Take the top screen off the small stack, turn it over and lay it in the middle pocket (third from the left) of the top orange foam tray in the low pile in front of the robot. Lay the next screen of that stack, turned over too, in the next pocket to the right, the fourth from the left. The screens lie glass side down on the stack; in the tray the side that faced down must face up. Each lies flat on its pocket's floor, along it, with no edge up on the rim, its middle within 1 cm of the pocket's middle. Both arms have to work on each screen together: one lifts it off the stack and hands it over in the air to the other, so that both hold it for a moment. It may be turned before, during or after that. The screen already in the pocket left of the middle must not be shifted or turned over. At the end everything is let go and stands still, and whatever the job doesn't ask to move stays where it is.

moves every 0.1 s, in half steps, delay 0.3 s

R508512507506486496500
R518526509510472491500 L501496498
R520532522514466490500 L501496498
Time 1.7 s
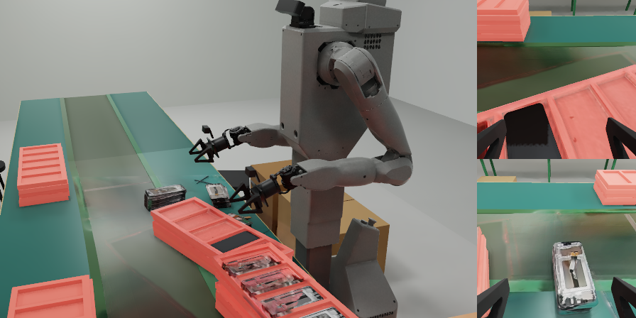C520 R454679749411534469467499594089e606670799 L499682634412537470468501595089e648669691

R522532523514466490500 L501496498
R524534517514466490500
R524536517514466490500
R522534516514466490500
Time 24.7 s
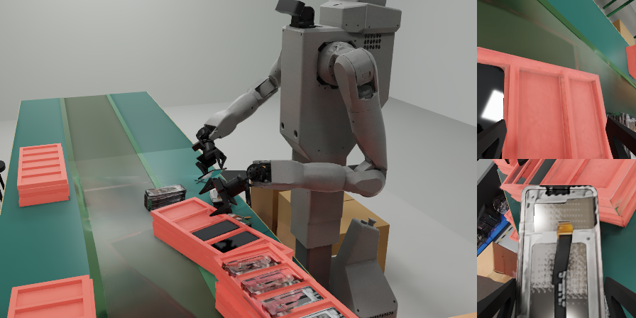C520 R476693739517542411424563514076e541639859 L472690659414551503462431562089e622678686

R487478429480520472490 L495494526528506512500e506500489
R485478431482522472490 L493492525528506512500e506500483
R487478431482522472490 L495494519526506511500
R489478430480522472490 L495492515526506511500
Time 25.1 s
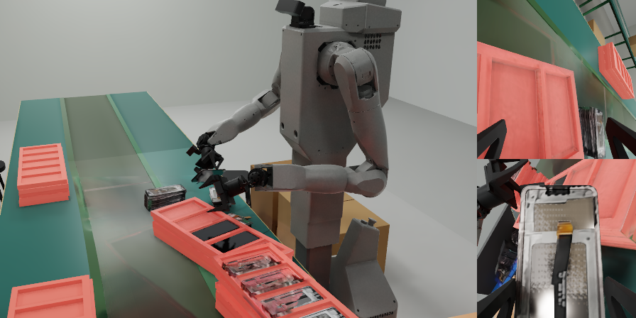C520 R473690725510528404441579517076e546651849 L470687662410540515472417549089e623678685

R492478429479520471490e520540445 L493490519527506514500
R491478431480520472490e514534450 L493490525527506514500e502500490
R488480434482520472490 L493492525526506511500e502500484
R478474437482524474490 L494492521526508511500
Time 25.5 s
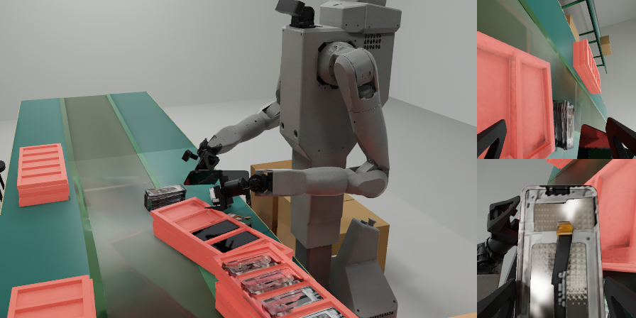C520 R470687712497515401461591515076e552662836 L469685666407527526482407533089e623678683

R488474432480520474490 L490492516523506513500
R496478441483516477490e517526449 L488490517519504511500
R495482456485514482490e508516465 L489492517516504508500e494502487
R491488471491510488490 L486492521513504505500e492502482
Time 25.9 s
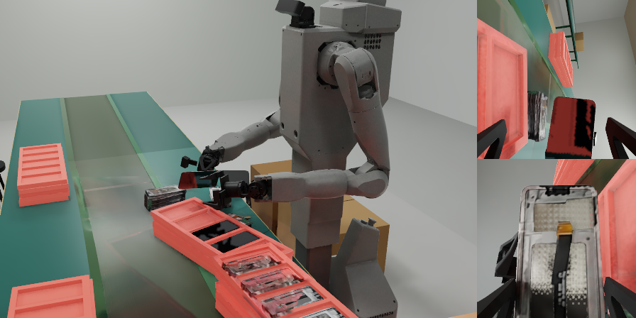C520 R467685700485507401482598510076e556669825 L468683671407513534492402516089e623678682

R484486479493510491490 L484498515506502502500
R491486478493508491490 L481498506503498503500
R494488481494506494490 L484496509
R495490485496506494490 L485496512504500501500e490502492
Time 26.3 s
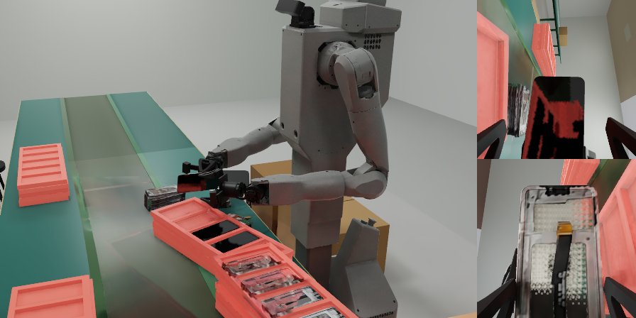C520 R466684693478503403493600505076e559672818 L466682676408506538496400507089e622678682

R494490487496506494490 L487496512e491502488
R496490488494504494490 L487496508503502503500
R497488486494504494490 L488498504
R496492492 L491500501
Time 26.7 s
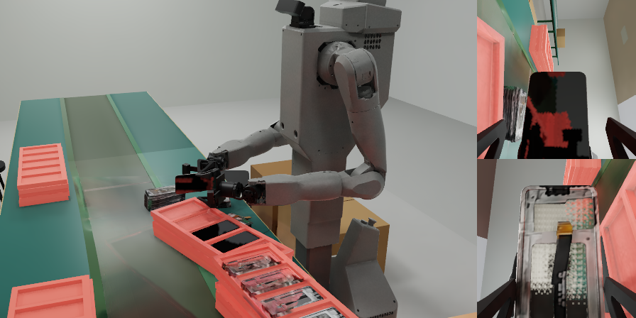C520 R465683690474502403497600503076e561674814 L464681678408504538497400505089e620678682

R497494497 L496498499
R496494501
R497494503
R497496501
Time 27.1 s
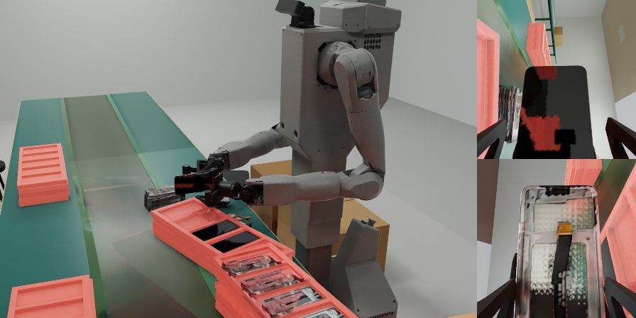C520 R465682688473501404501600501076e562675811 L462681679408503539498400504089e619679681

R497496501
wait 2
L488500509
L480500514
L479498516
L488496510
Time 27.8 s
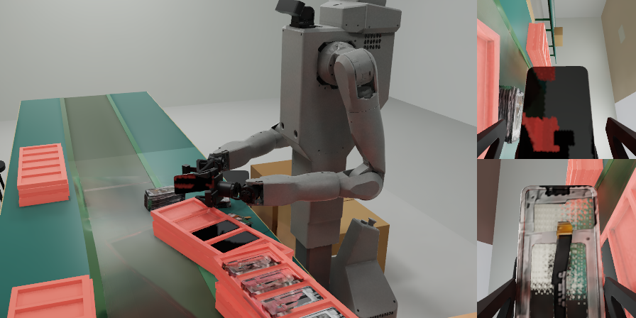C520 R465682688472500404501600500076e562675811 L462682679408503538498400504089e618679681

L491500507
L489502507
L488502510
L486498510
